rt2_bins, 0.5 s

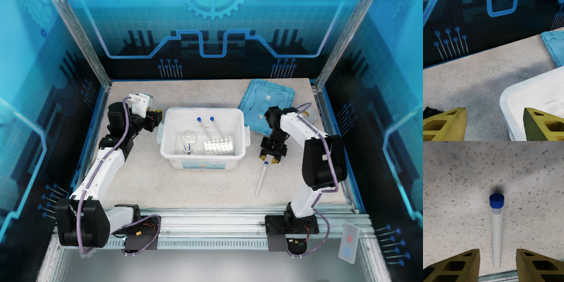R 251 -234 73, -23 9 -97, -37 -93 0, 26. L 380 225 251, 85 -39 -36, -42 -91 0, 43. Camera -165 2 959, 50 0 -87, 0 -100 0

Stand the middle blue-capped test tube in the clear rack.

0 123 127 124 128 133 128 183 128 128 128 128 128 128 138
